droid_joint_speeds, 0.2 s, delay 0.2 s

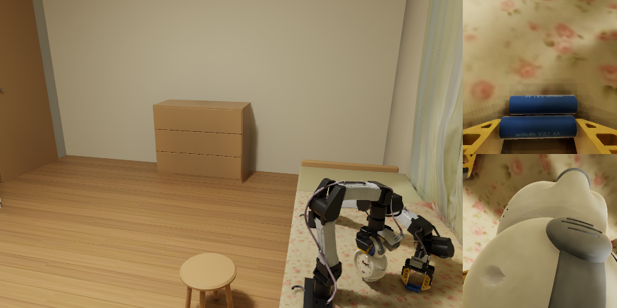R joints 37 79 69 -78 0 82, 184 -169 162, 2 4 -100, -71 -70 -4, 88. L joints -42 159 141 -52 47 62, 352 -168 18, -31 -70 -65, -92 40 2, 49. Camera -82 -1403 900, -23 93 -30, 97 24 0

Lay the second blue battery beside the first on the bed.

[0.00, 0.00, 0.00, 0.00, 0.00, 0.00, 0.18, 0.00, -0.03, -0.06, 0.05, 0.01, -0.03, 0.32]
